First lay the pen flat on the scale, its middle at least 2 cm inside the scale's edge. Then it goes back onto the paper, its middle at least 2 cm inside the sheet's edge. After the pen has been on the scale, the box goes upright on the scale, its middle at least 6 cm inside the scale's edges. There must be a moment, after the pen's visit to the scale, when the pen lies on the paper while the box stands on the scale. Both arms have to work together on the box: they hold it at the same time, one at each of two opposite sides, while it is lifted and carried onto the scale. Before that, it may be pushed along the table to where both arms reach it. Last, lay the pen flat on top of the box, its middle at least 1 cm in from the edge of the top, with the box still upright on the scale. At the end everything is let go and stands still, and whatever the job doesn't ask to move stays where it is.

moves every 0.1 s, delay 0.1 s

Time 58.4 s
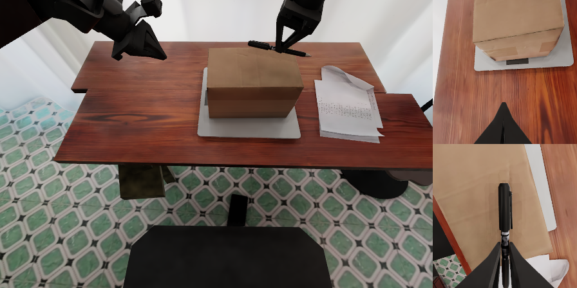C560 R534567348480598507535501594010e604503299 L471573349559579520497526404000e392527287

R474500491500496500491
R483504493
R487507495e489496505
R487508495e488496505
R488508494
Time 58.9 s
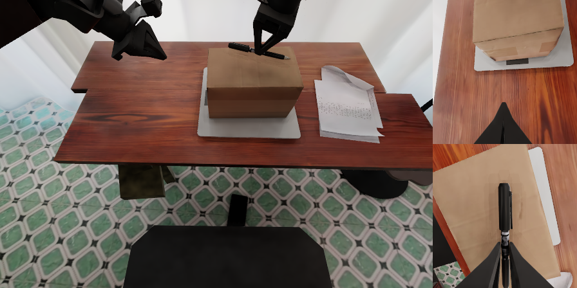C560 R523570346480598506532501595010e598503302 L471573349559579520497526404000e392527287

R491503496
R496504498
R499506498
R500509497
R500511496
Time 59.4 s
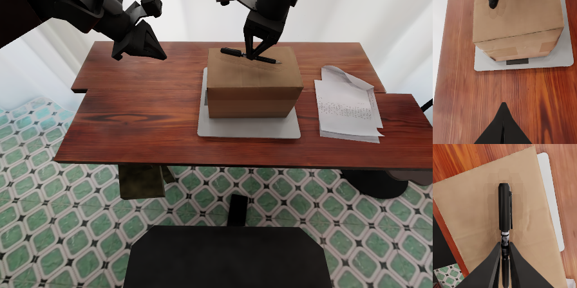C560 R520571346479597507532500595010e595503304 L471573349559579520497526404000e392527287

R500511496
R500508497
R501505497
R501503498
R501502498
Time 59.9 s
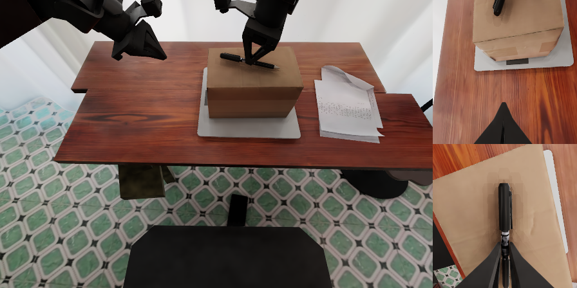C560 R520574346479598506532501595010e595504304 L471573349559579520497526404000e392527287

R501502498
R501502498
R501502498
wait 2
R500499500500500500525
R500499500500500500525
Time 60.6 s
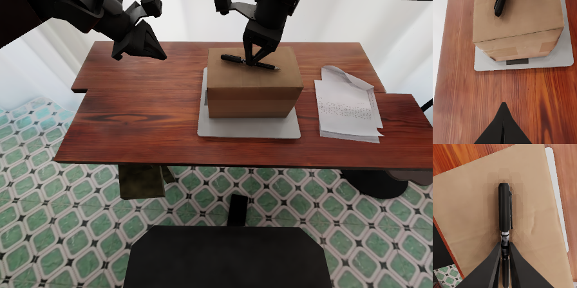C560 R520574346480598506532501595014e595504304 L471573349559579520497526404000e392527287

R502484499500500500520
R504468499
R516457495
R527452493
R538462491
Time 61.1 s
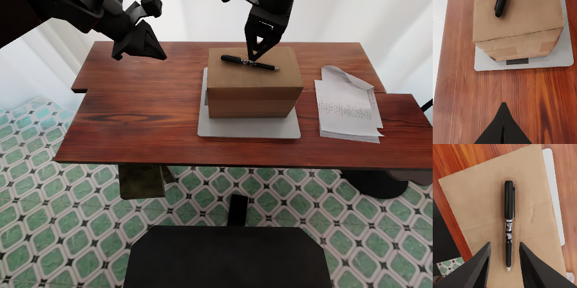C560 R525563343481598505531501595033e598499301 L471573349558579520497526404000e392527287

R537471490
R520482492e518486484
R507489496e507489492
R502494498
R501498497
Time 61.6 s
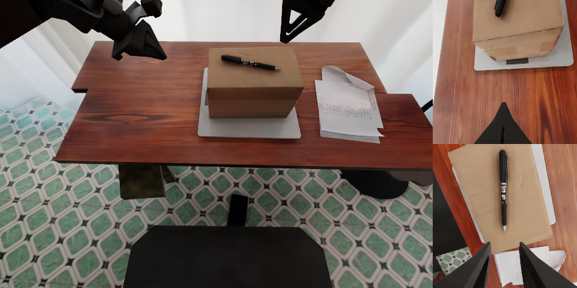C560 R535556342480598506532501595033e607494295 L471573349559579520497526404000e392527287

R501497498
R501497498
R500497499
R500498499
hold
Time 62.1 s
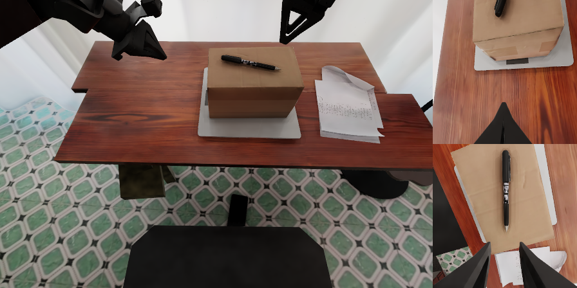C560 R534556341480598506532501595033e607494295 L471573349559579520497526404000e392527287

hold
hold
hold
hold
hold
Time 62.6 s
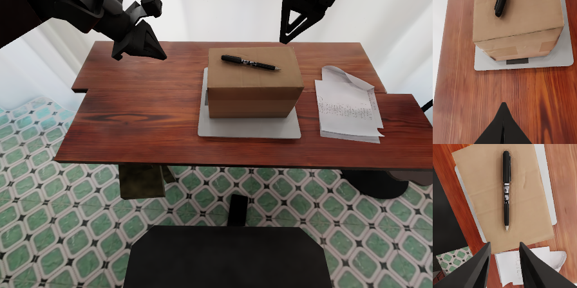C560 R534556341480598506531501595033e607493294 L471573349559579520497526404000e392527287

hold
hold
hold
hold
hold
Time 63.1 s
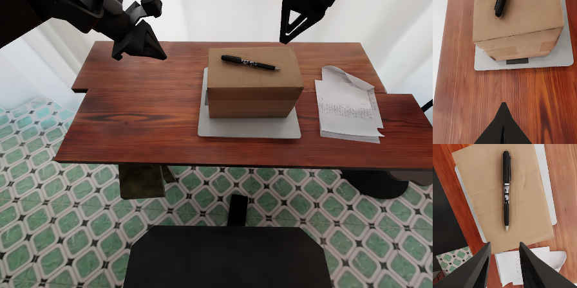C560 R534556341480598506531501595033e607493294 L471573349559579520497526404000e392527287

hold
hold
hold
hold
hold
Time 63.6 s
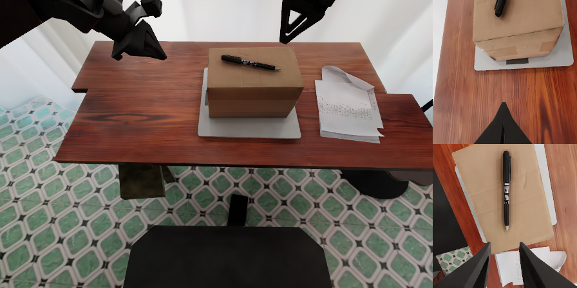C560 R534556341480598506531501595033e607493294 L471573349559579520497526404000e392527287

done
